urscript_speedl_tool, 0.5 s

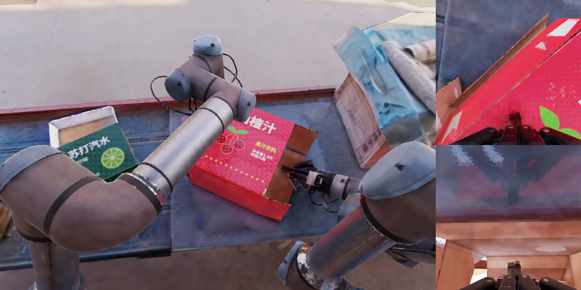R 244 938 417, -78 40 49, -53 0 -85, 2. L 2 811 506, 10 96 -26, 94 0 35, 1. Camera 995, 0 87 48, 100 0 0

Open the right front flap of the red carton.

speedl(in_tool([-0.017, 0.002, 0.049, 0.00, -0.13, 0.00]), a=5) # right
rq_move(250) # right
speedl(in_tool([0.001, 0.002, -0.002, -0.01, 0.00, 0.00]), a=5) # left
rq_move(255) # left
